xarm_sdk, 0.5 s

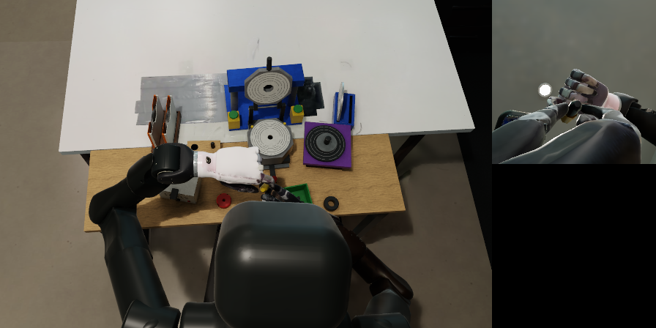R 327 -1 273, 24 33 91, 33 86 -40, 13, tips -19 89 180, -20 123 189, -27 87 128, -44 92 126, -64 97 121. L 304 10 299, -12 -51 -85, 8 -86 51, 31, tips -2 102 164, -4 156 169, 13 111 115, 30 104 112, 46 110 111. Camera -16 42 1180, 40 1 -92, 5 -100 1
right.set_servo_cartesian([326.8, -1.1, 273.3, -23.7, 5.8, -23.4])
right.set_gripper_position(105)
right.move_thumb(-19.1, 89.1, 179.7)
right.move_index(-20.0, 123.0, 189.5)
right.move_middle(-26.7, 86.8, 127.7)
right.move_ring(-44.2, 92.0, 125.5)
right.move_little(-63.9, 96.9, 120.8)
left.set_servo_cartesian([303.8, 9.8, 299.2, 149.2, 8.3, 0.4])
left.set_gripper_position(289)
left.move_thumb(-2.4, 101.7, 163.6)
left.move_index(-3.7, 156.1, 168.7)
left.move_middle(12.7, 111.1, 115.0)
left.move_ring(29.8, 104.4, 112.1)
left.move_little(45.8, 109.8, 111.5)

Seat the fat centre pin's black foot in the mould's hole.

right.set_servo_cartesian([326.8, -1.0, 273.5, -23.7, 5.7, -23.4])
right.set_gripper_position(284)
right.move_thumb(-19.1, 84.3, 181.4)
right.move_index(-19.8, 128.8, 190.6)
left.set_servo_cartesian([303.8, 9.7, 299.2, 149.2, 8.3, 0.4])
left.set_gripper_position(0)
left.move_thumb(-2.2, 106.5, 162.3)
left.move_index(-3.5, 148.5, 167.8)
